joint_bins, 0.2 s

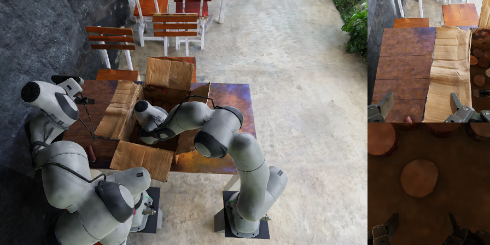R joints 47 38 8 -102 -15 142 66, 406 251 38, 10 0 -99, -2 -100 0, 75. L joints 22 -41 16 -148 -9 132 42, 379 526 389, 49 -1 -87, -2 -100 0, 87. Camera -188 20 1242, 49 2 -87, 5 -100 0

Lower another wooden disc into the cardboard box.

128 137 126 140 128 126 125 104 128 128 128 128 128 128 128 253
